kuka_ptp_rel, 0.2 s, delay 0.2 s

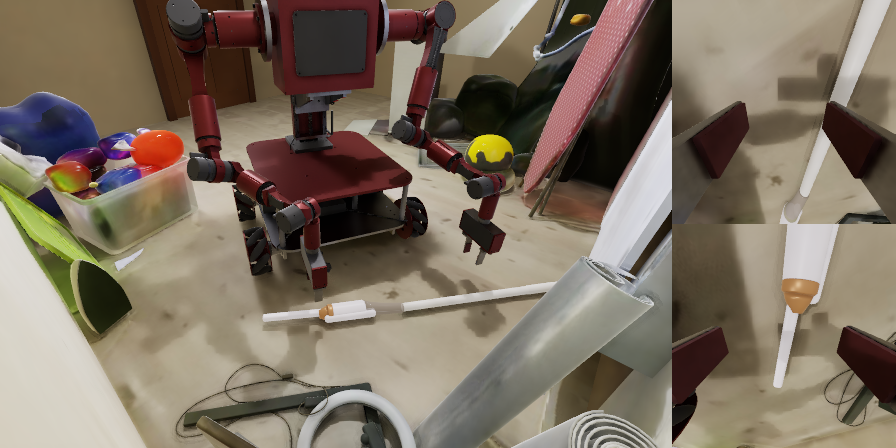R joints 131 -88 -126 -52 24 87 -60, 462 -183 136, 0 0 -100, 100 -6 0, 92. L joints -111 -112 69 -67 27 81 -78, 505 389 130, 0 0 -100, 100 -4 0, 61. Torso joints 129. Base. Camera 1171 -376 873, -77 29 -56, 35 94 0

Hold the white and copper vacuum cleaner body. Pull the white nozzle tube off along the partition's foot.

L: GRIP(60.1)
SET_base({forward 3.3, left 9.3, turn_left -0.37})
